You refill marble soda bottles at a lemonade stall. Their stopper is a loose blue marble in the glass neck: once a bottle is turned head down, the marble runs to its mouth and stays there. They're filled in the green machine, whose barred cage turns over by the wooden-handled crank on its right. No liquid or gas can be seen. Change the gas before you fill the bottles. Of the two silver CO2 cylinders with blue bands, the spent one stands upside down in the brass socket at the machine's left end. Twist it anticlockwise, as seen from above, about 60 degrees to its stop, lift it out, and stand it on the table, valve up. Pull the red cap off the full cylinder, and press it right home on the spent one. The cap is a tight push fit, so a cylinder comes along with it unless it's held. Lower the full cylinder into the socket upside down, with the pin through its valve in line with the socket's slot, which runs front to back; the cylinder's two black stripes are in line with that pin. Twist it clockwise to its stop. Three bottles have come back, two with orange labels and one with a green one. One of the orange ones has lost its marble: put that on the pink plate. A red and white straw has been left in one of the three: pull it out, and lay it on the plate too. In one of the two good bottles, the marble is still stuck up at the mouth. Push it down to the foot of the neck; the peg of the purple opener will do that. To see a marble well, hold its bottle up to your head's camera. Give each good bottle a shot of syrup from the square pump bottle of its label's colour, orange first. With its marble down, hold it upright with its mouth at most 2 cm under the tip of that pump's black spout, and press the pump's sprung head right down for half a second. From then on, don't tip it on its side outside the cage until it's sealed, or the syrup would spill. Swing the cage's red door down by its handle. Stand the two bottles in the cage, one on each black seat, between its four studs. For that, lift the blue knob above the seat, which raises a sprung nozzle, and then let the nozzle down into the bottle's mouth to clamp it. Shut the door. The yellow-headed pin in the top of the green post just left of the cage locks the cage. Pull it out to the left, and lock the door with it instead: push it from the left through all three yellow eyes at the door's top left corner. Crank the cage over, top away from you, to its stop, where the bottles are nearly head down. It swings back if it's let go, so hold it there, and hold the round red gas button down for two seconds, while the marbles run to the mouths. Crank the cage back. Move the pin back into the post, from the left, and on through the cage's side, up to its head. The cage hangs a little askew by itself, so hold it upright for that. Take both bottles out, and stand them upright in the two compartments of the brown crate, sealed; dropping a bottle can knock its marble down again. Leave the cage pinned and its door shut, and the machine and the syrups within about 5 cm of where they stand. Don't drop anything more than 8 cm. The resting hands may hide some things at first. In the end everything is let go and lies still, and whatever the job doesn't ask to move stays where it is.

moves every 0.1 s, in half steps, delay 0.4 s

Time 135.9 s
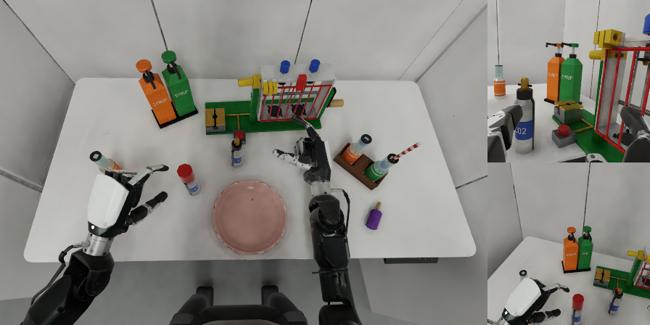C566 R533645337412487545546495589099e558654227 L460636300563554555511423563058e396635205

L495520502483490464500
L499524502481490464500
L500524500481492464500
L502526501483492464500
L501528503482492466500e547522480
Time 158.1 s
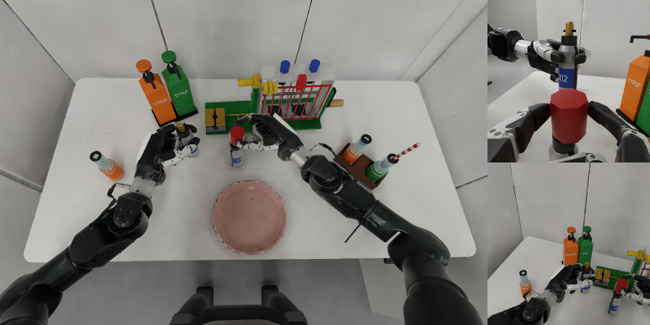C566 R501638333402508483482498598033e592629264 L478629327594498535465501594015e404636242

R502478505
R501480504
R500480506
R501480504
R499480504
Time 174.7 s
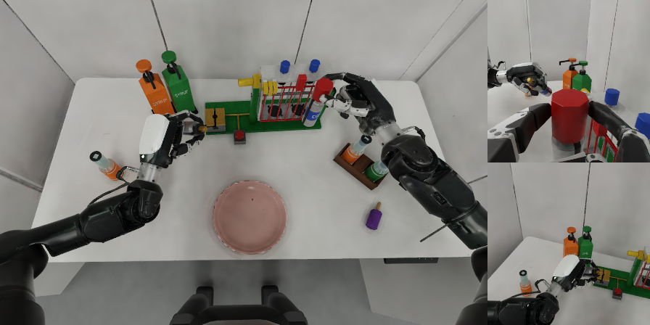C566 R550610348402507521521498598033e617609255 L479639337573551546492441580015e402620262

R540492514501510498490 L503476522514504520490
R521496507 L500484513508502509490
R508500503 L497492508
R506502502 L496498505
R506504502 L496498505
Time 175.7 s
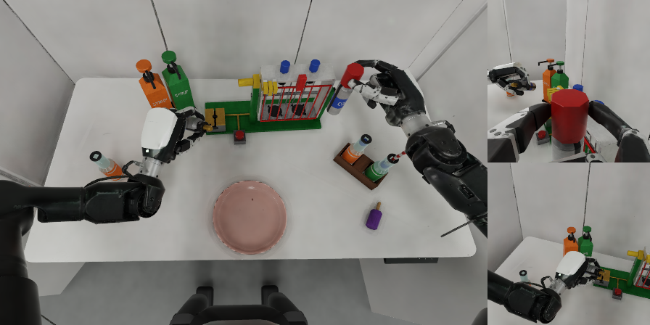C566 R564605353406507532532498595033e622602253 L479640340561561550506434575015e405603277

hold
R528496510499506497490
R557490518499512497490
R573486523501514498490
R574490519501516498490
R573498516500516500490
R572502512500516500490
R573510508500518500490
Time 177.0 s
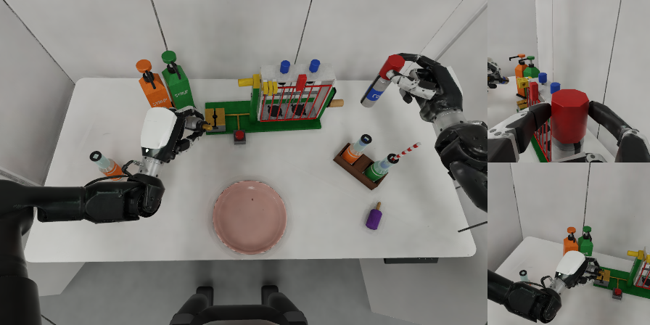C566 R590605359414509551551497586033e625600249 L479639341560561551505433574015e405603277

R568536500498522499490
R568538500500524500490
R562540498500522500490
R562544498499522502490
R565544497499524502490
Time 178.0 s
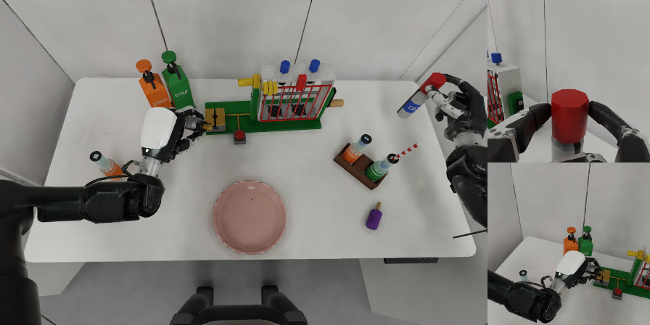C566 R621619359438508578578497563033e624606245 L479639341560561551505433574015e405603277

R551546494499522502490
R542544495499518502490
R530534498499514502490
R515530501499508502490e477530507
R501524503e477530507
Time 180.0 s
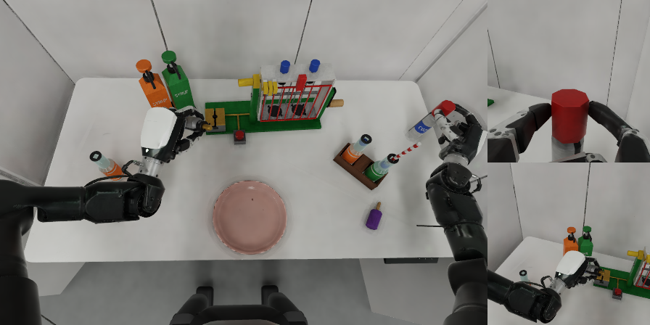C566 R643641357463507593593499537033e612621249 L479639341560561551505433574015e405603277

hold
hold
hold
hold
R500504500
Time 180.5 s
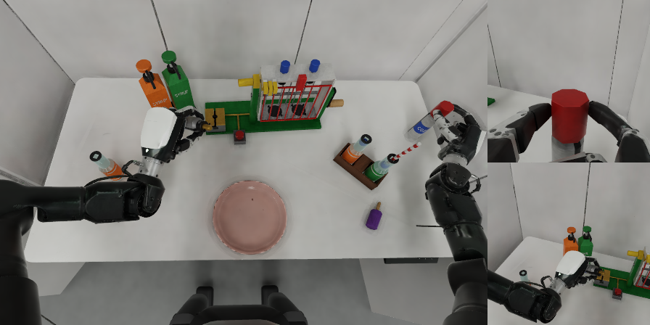C566 R642641357463508593593500537033e612621249 L479639341560561551505433574015e405603277

R500510500
R500510500
R500510500
R500510500
R500510500
R500510500e482516504
R500506500e484514503
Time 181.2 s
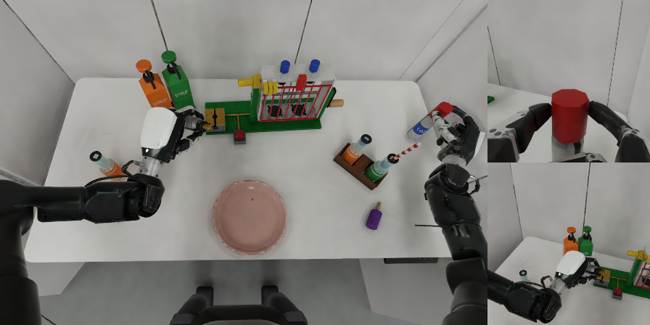C566 R642643357463508593593500537033e611622249 L479639341560561551505433574015e405603277

R505504498
R503506497
R503504497
R503504497
R503504497
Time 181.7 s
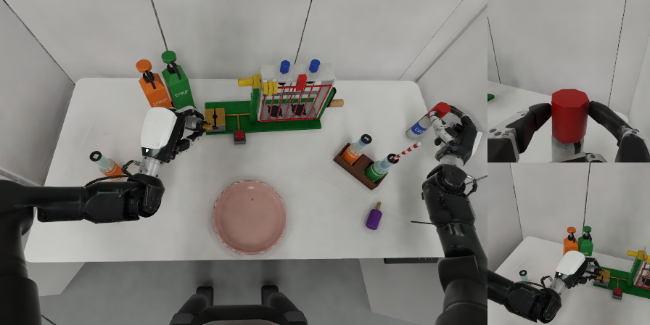C566 R642644357462508592592498538033e609624250 L479639341560561551505433574015e405603277

R503504497
R501504498
hold
R500502500500500500532
R502500501500500500532
R500500500500500500522
R500502500500500500507
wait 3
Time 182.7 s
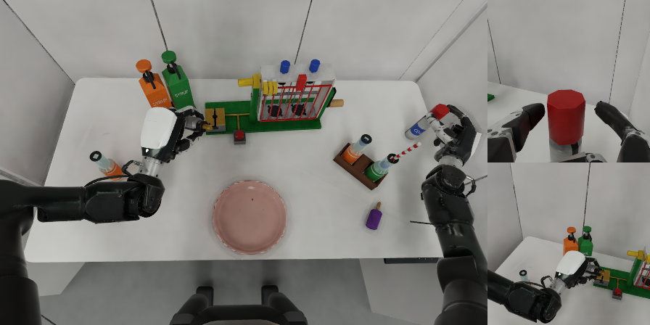C566 R642644357462508592593499538052e609624250 L479639341560561551505433574015e405603277

R505494485
R512490470
R514492473
R516498472
R513496475
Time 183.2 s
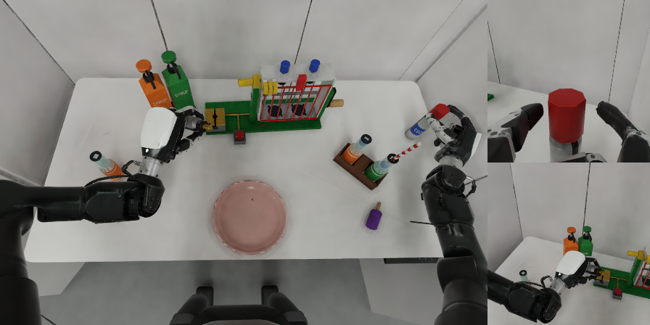C566 R642644357462507592593499538054e609624249 L479639341560561551505433574015e405603277

R513496475
R514498477e503508478
R511498480e498510480
R510498482
R501502484
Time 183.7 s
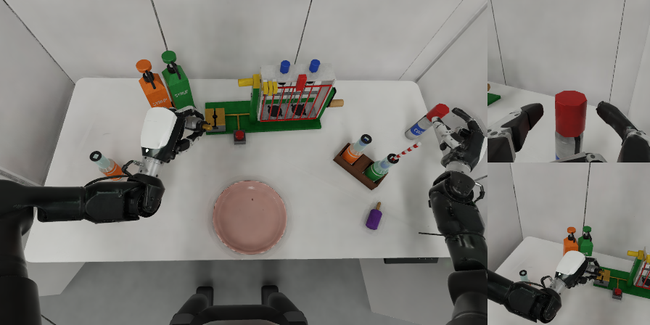C566 R643642352461506592592499539054e613624244 L479639341560561551505433574015e405603277

R503502484
R504502489
R504502495
hold
hold
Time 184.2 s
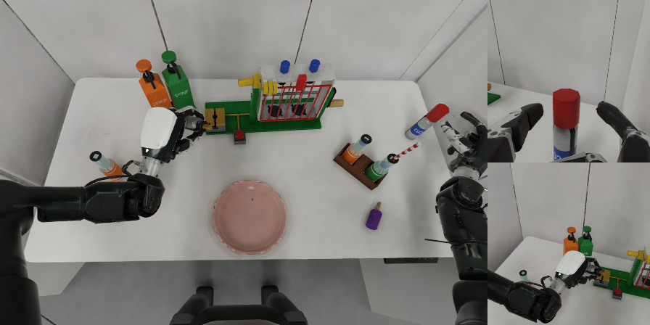C566 R646640348462506592593499538054e614625239 L479639341560561551505433574015e405603277

hold
L503500499e501504498
L509498499500502500490e503504499
L516496497502506501490e503506499
L525494494506510502490e504510499
L530494493506512502490e507512498
L538498488506514502490e509514499
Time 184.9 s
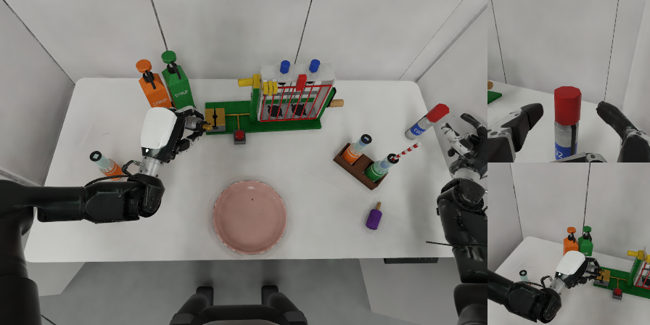C566 R646641347462507592593499538054e614625238 L479639341560561551506433574015e405603277

L545496486506516502490e511516499
L553496482507518504490e513518500
L555496481509520505490e513520498
L556498479510522508490e515522499
L556500477511522510490e516522497
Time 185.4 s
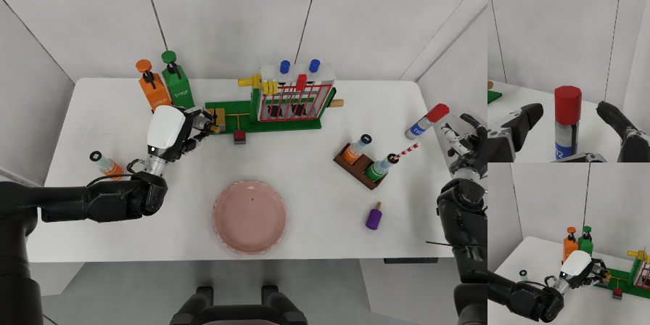C566 R646641347462507592593499538054e614625238 L485637339563560549515429569015e406605277

L555502476513520513490e516524497
L555506476513520513490e518526496
L552510478514518515490e518528496
L551512480514518520490e521528494
L546516482516516520490e521528494
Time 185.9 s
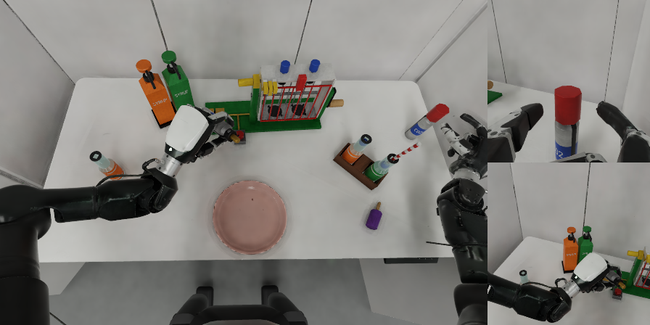C566 R646641347462507592593499538054e614625238 L499636334566562543536424554015e409609277

L541518486518512523490e521528494
L537524491519508525490e523530493
L532526498519504525490e524530491
L526526505520502528490e524530491
L517528512519498530490e523530489
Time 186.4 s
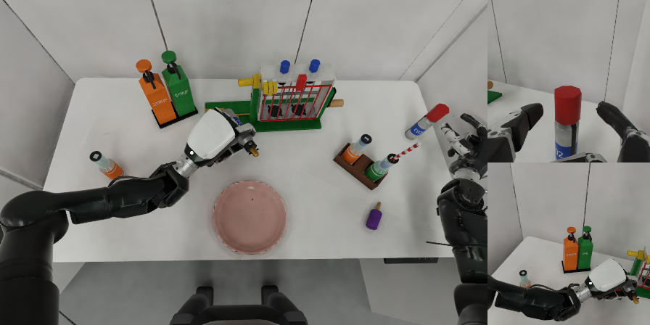C566 R646641347462507592593499538054e614625238 L509638330561566544556425536015e413614276

L510528520519494530490e523530489
L504528527519490530490e525530489
L496526530519486530490e525530488
L488524536520482528490e525528488
L482520540518480527490e525528488
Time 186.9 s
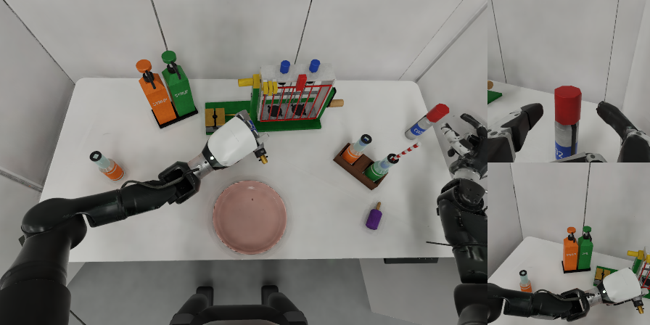C566 R646641347462507592593499538054e614625238 L514644332543570557576438519015e418621274

L474518544518476527490e525528488
L468512544517474525490e524526487
L462508542517472525490e524524485
L457504540518470523490e524524485
L454500537516468520490e522522484
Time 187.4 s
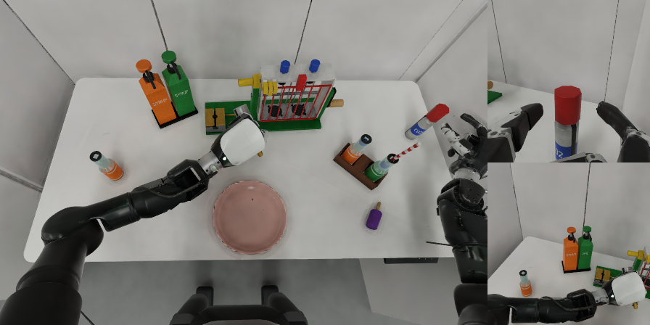C566 R646641347462507592593499538054e614625238 L510649341514565575589459519015e424626272

L448500533512468519490e522522486
L448496529513470517490e520520486
L447492524514470515490e520518486
L449492520512470515490e519518488
L452492515510472514490e519516488
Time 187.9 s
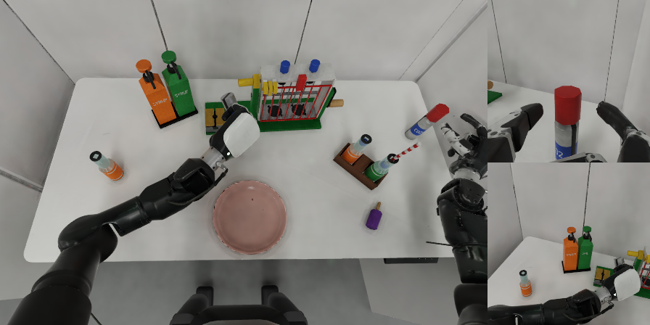C566 R646641347462507592593499538054e614625238 L499649352480549585591476535015e429631269

L456490510509474511490e517514489
L460492505508476507490e514512490
L463492502506480506490e511510491
L470492502507482504490e511510491
L475494500505486504490e509508492
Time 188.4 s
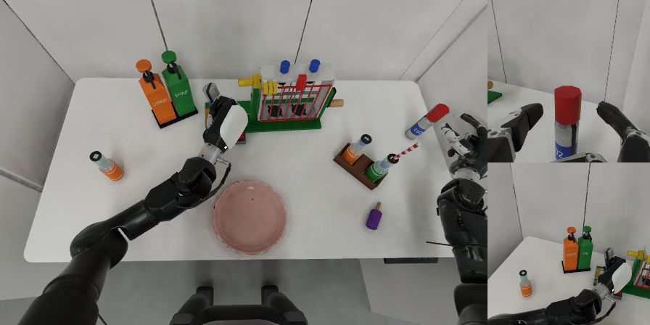C566 R646641347462507592593499538054e614625238 L486645358452532582583484554015e433635267

L484498499504490501490e506506494
L491500497502494501490e504504495
L497500497e503502497
hold
hold
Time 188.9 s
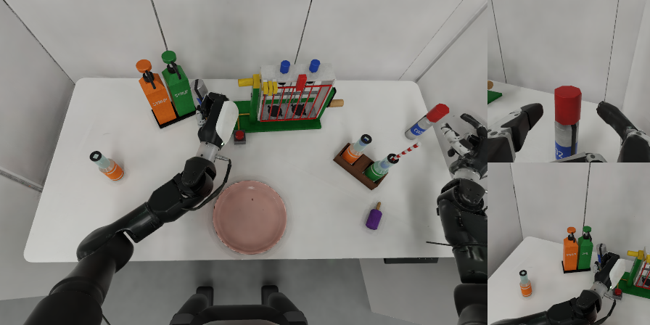C566 R646641347462507592593499538054e614625238 L478643360439522576575485565015e435637265

hold
hold
hold
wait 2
L498498506503496516490
L499498510505492529490
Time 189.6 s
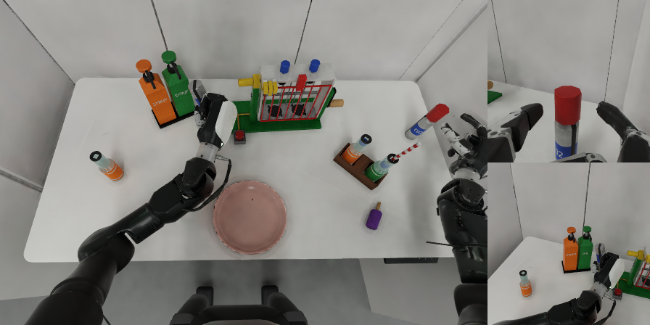C566 R646641347462507592593499538054e614625238 L477643359437522575574485566015e436637265

L505508523505492535490
L511512529504494531490
L509510522502496520490
L509508518501498509490
L507508517e512486519
L507510517e511486518
L507506515
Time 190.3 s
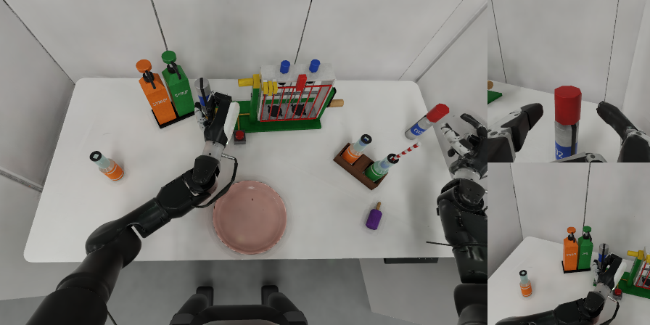C566 R646641347462507592593499538054e614625238 L476644363430505572572499570015e439635268

L506506515
L506508515
L506508513
L506504508
L502500505
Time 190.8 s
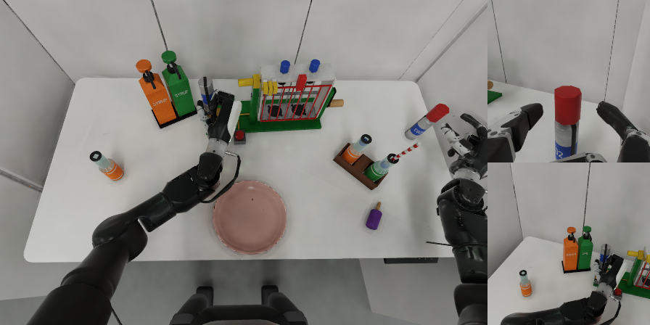C566 R646641347462507592593499538054e614625238 L477646366429502571571500571015e443633271

hold
hold
hold
hold
hold
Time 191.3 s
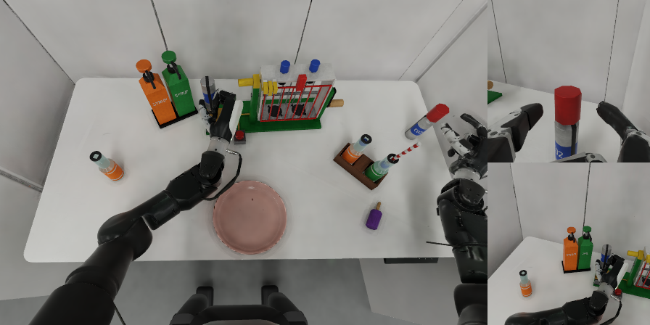C566 R646641347462507592593499538054e614625238 L478647368429502571571500571015e445633272

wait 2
L503506499500502500490
L505512498502506501490
L505516498501506503490
L501514496
L499510496
L501504496
L503502499
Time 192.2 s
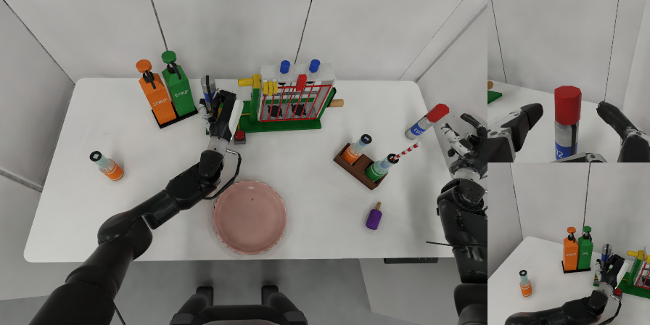C566 R646641347462507592593499538054e614625238 L478648368431502572572499569015e445633272

L503502499
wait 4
L501506498
L501510498
L501514498
L500516500
L503518499
L502520501
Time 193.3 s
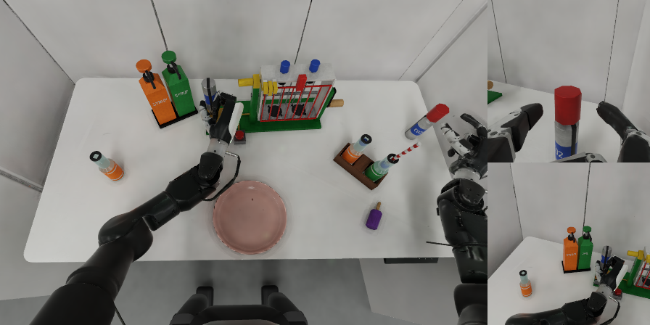C566 R646641347462507592593499538054e614625238 L479649368431501573573500569015e446633271

L504524499
L504528499
L505528498
L505534498493502502490
L506532496493502502490
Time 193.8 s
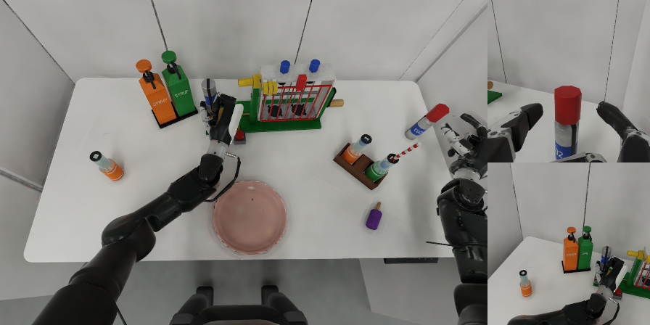C566 R646641347462507592593499538055e614625238 L479649368432499573573497568015e447634271

L502518494
L499510496
L499510497
L499510497
L499510496
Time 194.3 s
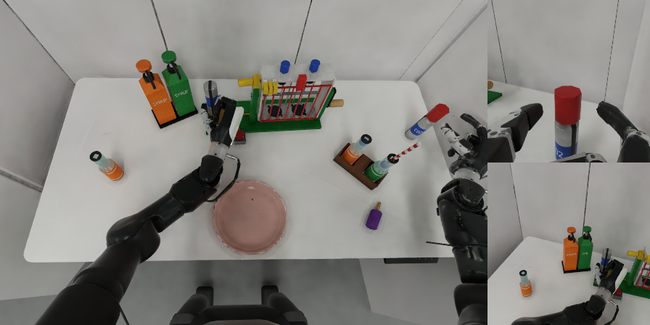C566 R646641347462507592593499538055e614625238 L479653368432500573573498568015e449634271

L501510496
L499508497
L501508498
L501506498
L503504497
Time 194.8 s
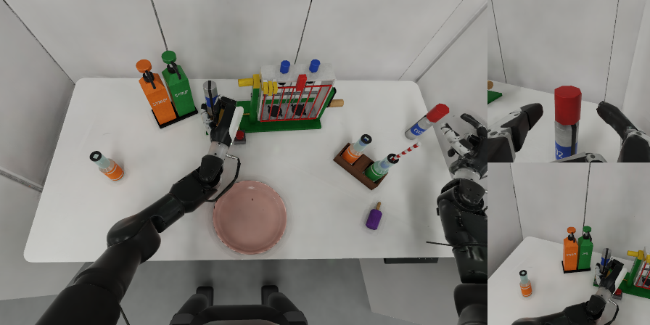C566 R646641347462507592593499538055e614625238 L479653368432500573573498568014e449634270

L503504497
L501506498
L501506498
L501506498
L501506498
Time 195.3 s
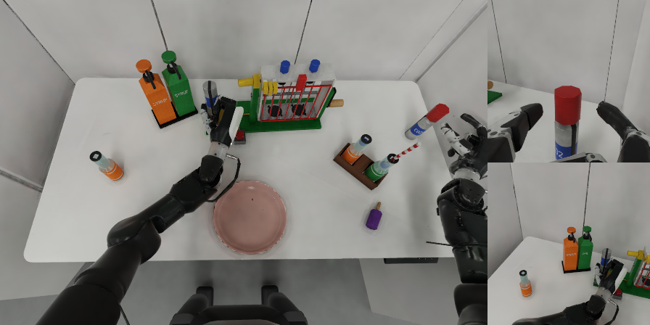C566 R646641347462507592593499538055e614625238 L479653368432500573573498568014e450635270

L501504498
L501504498
L501506498
L501506498498500499540
L501504498500500500540
L500504500500500500529
L496490507502498501510
L491486508502498501506
L496486507
L496492505
L497496503
L495502496494490498500
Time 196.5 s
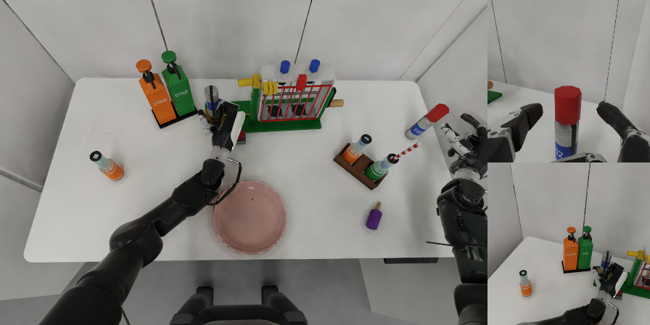C566 R646641347462507592593499538055e614625238 L480656367433502574574500567047e450636269

L494506492488482498500
L498506493490488499500
L504502493494482498500
L498502493496468501500
L502502494493462502500e577470522
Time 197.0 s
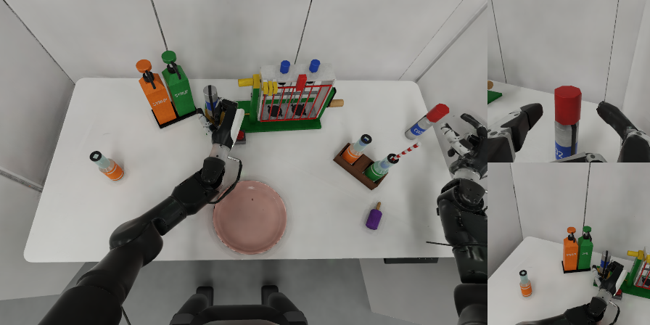C566 R646641347462507592593499538055e614625238 L479655367429503571571501571047e451635269

L506502496491462501500e586460525
L511494499497480503500
L511494499500494500500
L504496499
hold
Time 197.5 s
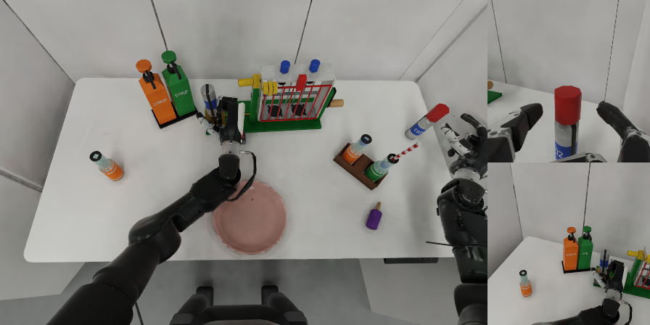C566 R646641347462507592593499538055e614625238 L478656365415507552552505585047e461633271

hold
hold
hold
hold
L500502500498500499460
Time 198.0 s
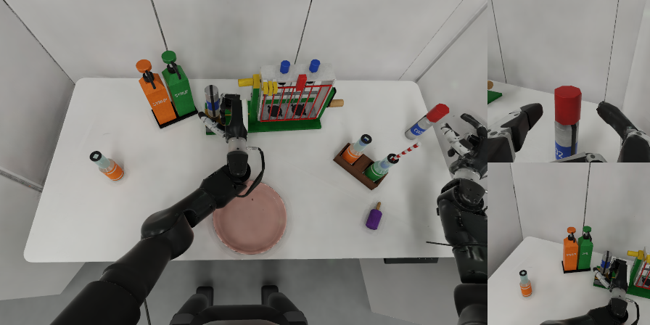C566 R646641347462507592593499538055e614625238 L479655365412506547547506588047e467630273

L500502500500500500460
L500500500500500500475
L500500500500500500488
L500500500500500500488
L500500500500500500488
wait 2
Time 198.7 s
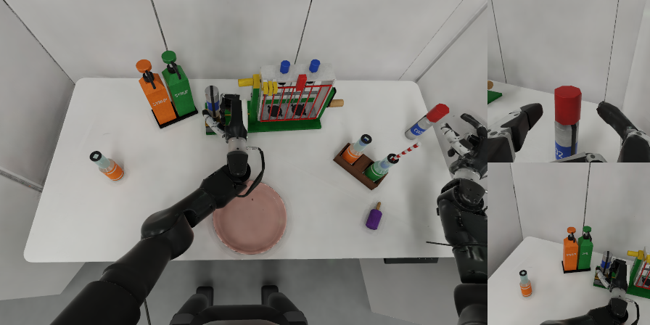C566 R646641347462507592593499538055e614625238 L479655365412507547547506588016e465630273

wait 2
L501500503503516499490
L504500506506532500490
L500500506506540500490
L499504504504542499490
L497504503503540499490
L497506503501540498490
L497504503498540499490
L499502504500540500490
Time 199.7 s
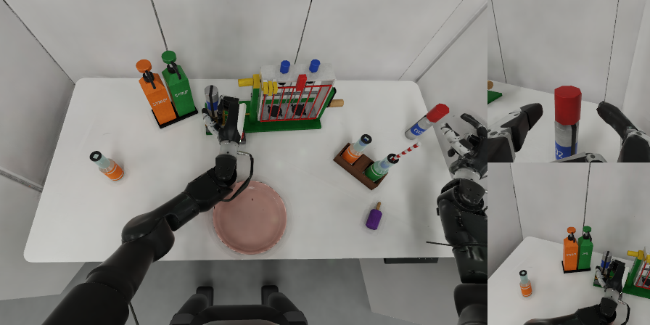C566 R646641347462507592593499538055e614625238 L479655366422506563563503578016e455633271

L499500504502540501490e451502488
L499500502502540501490e463504485
L499504502499538497490
L497504501499536497490
L499502502500538500490
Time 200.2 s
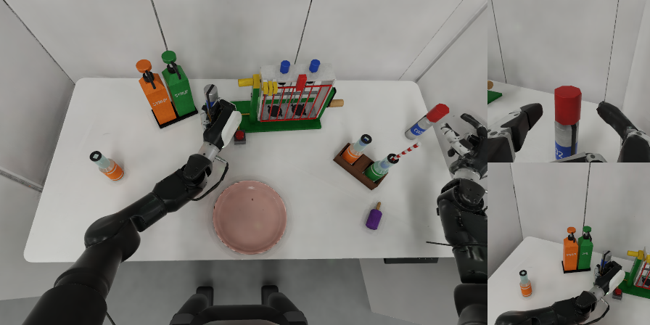C566 R646641347462507592593499538055e614625238 L481655368453506588588501547015e438633271

L501502503497538501490
L502502501494538498490
L504502499492538499490
L502502501494522500490
L499502504496506501490
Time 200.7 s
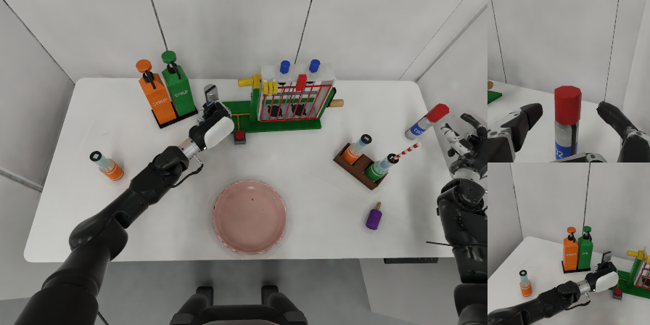C566 R646641347462507592593499538055e614625238 L482655369482507598598499518015e433631271

hold
Le508506496
Le508506496
hold
hold
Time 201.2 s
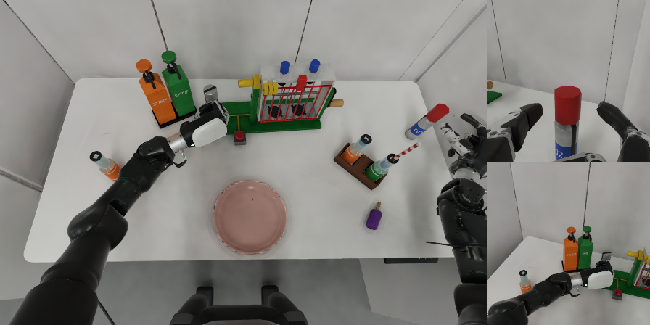C566 R646641347462507592593499538055e614625238 L483655369502511599600499498015e434628275

hold
L500502500500500500540
L500502500500500500540
L500500500500500500535
L498500499502500501516
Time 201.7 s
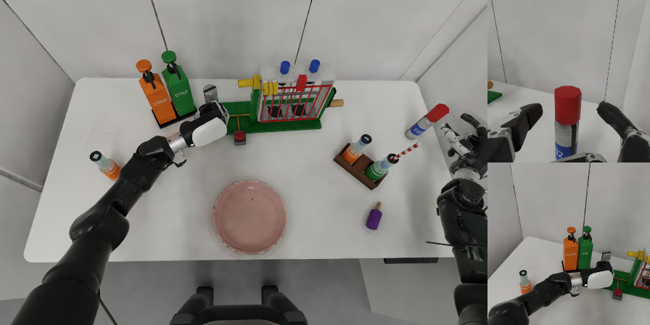C566 R646641347462507592593499538055e614625238 L483655369502511599600499498015e434628274

L497498501502500501508
L497498501502500501505
hold
hold
L499498478
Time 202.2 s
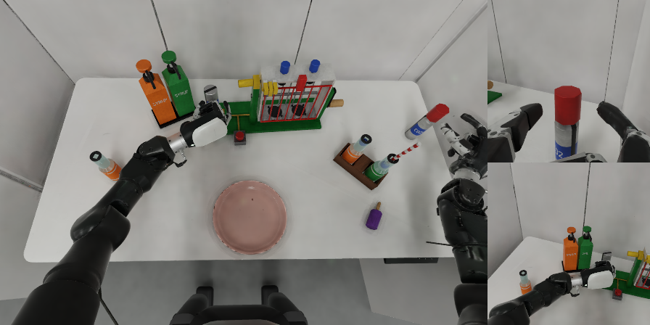C566 R646641347462507592593499538055e614625238 L483656369503512599600498497053e434629274

L499496460
L498496463
L495502465
L496500467e481528462
L499498466e486530459
L497498472498498495500
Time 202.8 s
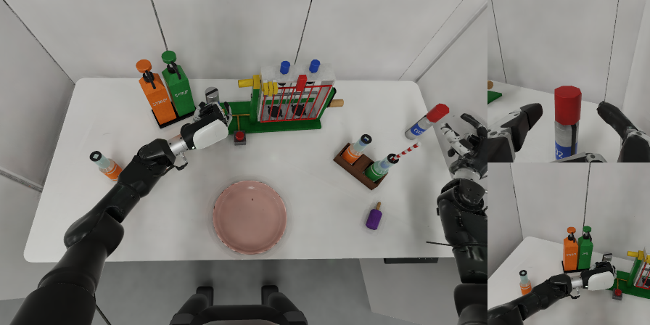C566 R646641347462507592593499538055e614625238 L484654366502511599600498498054e431631271

L500498475
L499498478
L496500482
L498500482
L498500480
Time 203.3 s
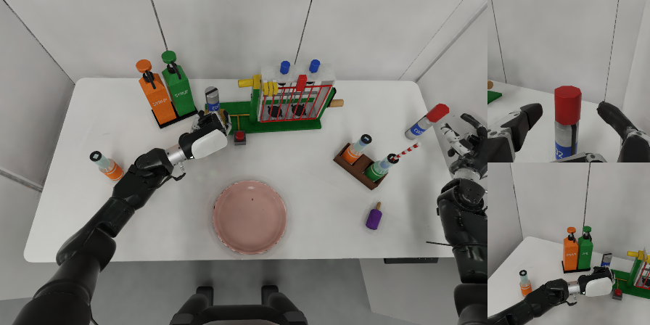C566 R646641347462507592593499538055e614625238 L484654359502512599600498498054e426635264

L500500487
L501500492
hold
hold
hold
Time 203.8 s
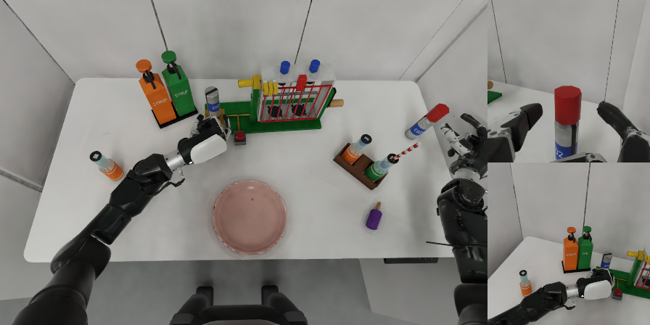C566 R646641347462507592593499538055e614625238 L483654356502512599600498498054e424637260

hold
R494496481501494498483 L484492484492498487496
R487494464501488498483 L472484469484496471500
R486496455499486497492 L460484461482494466500
R483496456499484497500 L459486460480494466500
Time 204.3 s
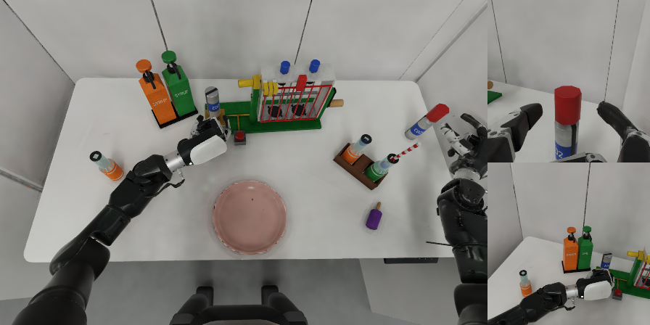C566 R646641347462507592593499538055e615625237 L483654355502512599600498498054e422637258

R478494461499484497500 L459488460480494466500
R474494464499484497500 L458486462479494468500
R474494466498484499500 L455486464479494468500
R473494468498484499500 L455484464482494466500e487516445
R473494468499484497500e506498464 L455484465482492466500e489516446
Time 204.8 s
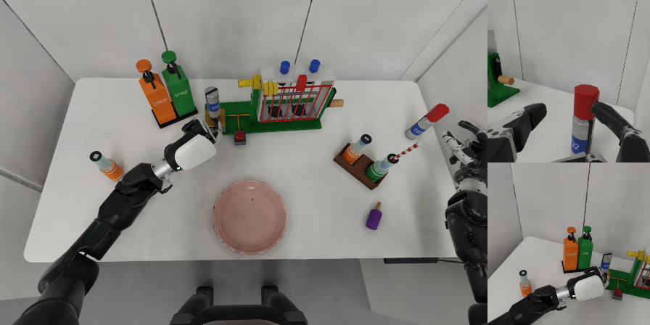C566 R642639340453508588588498547044e618623229 L477650348504525597596473503054e418640251

R472494469499482497500e503500465 L457486466480492466500
R472494469498484499500 L457486466482494466500
R472498469498484499500 L454486467482494466500
R471496469498484499500 L454488467481492468500
R472496471498484499500 L454486467481492468500
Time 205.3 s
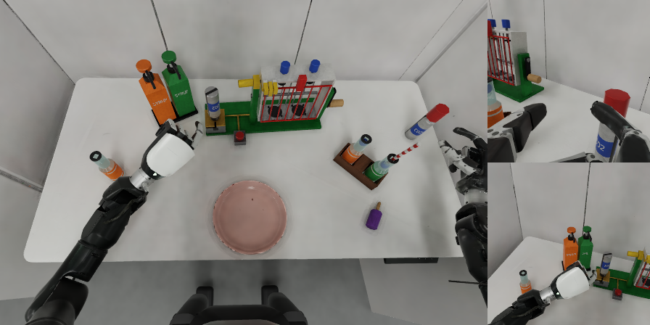C566 R635636332440509580580497560044e621621220 L466646339509542590582445517054e413643238

R470492471498484499500 L454486467482494466500
R470492471499484497500 L453486469482494466500
R468492470499484497500e501496473 L453490471482492466500
R468492470498484499500e498498474 L453488471484492467500
R469492473498484499500 L453490469484494467500e473488461
